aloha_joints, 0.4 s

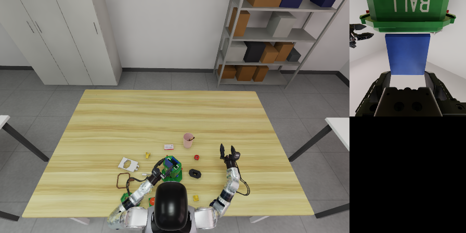R joints -22 -29 -41 -5 39 41 21, 375 -322 262, 100 1 8, -4 94 34, 66. L joints -7 44 -31 -36 -36 -3 6, 276 21 247, 72 -65 24, 67 74 0, 55. Camera -130 5 1116, 65 -2 -76, 0 -100 3
[-0.128, 0.767, -0.541, -0.633, -0.628, -0.046, 0.099, 0.66, -0.375, -0.501, -0.712, -0.088, 0.675, 0.723, 0.364, 0.78]

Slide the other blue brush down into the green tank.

[-0.110, 0.749, -0.558, -0.574, -0.597, -0.101, 0.068, 0.17, -0.375, -0.501, -0.712, -0.088, 0.675, 0.723, 0.364, 0.78]
